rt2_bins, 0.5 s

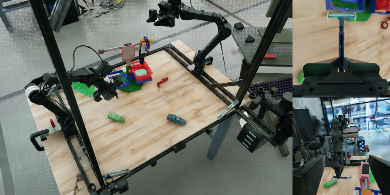R 144 -158 412, -16 99 -2, 98 15 -13, 56. L 38 153 115, -2 -54 -84, -19 -82 54, 8. Camera -791 462 1036, 57 -36 -74, -53 -85 0

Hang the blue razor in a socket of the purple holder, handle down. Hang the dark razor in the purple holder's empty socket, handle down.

0 87 145 130 141 167 89 54 118 115 148 84 106 97 255
